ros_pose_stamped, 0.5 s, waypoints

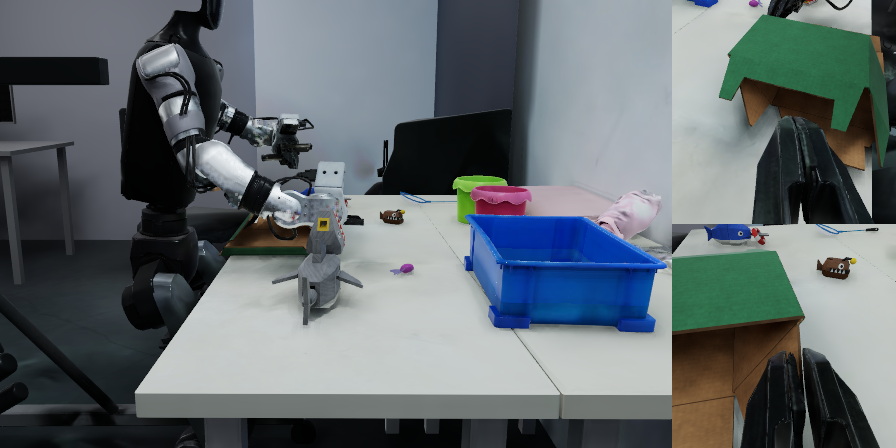R 283 -50 63, 13 97 -21, 99 -13 0, 7. L 181 206 127, 31 -89 -34, -94 -33 1, 0. Camera 307 -1138 272, -2 98 -20, 100 2 0
right_pose: {position: {x: 0.2834, y: -0.0495, z: 0.0632}, orientation: {x: -0.586, y: -0.512, z: -0.473, w: 0.415}}
right_gripper: {position: 0.0071}
left_pose: {position: {x: 0.1807, y: 0.2063, z: 0.1271}, orientation: {x: 0.670, y: -0.473, z: 0.465, w: 0.334}}
left_gripper: {position: 0.0000}

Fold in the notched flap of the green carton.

right_pose: {position: {x: 0.2838, y: -0.0501, z: 0.0632}, orientation: {x: -0.586, y: -0.511, z: -0.474, w: 0.414}}
right_gripper: {position: 0.0660}
left_pose: {position: {x: 0.1806, y: 0.2061, z: 0.1269}, orientation: {x: 0.670, y: -0.473, z: 0.465, w: 0.334}}
